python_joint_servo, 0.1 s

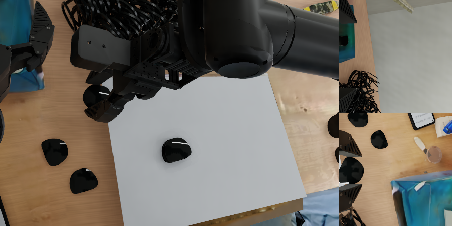R joints -84 -18 84 -102 -80 74 3, 380 85 92, 3 30 -95, 100 -8 0, 52. L joints 7 9 14 -155 14 70 -9, 482 239 240, 95 -13 -30, -14 -99 0, 108. Camera 153 196 759, 26 -34 -90, -10 -94 33
right.servo_j([-1.460, -0.321, 1.475, -1.780, -1.397, 1.292, 0.060])
right.gripper.move(0.052)
left.servo_j([0.119, 0.150, 0.248, -2.709, 0.240, 1.222, -0.161])
left.gripper.move(0.108)

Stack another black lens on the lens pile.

right.servo_j([-1.399, -0.383, 1.363, -1.835, -1.655, 1.374, -0.246])
right.gripper.move(0.045)
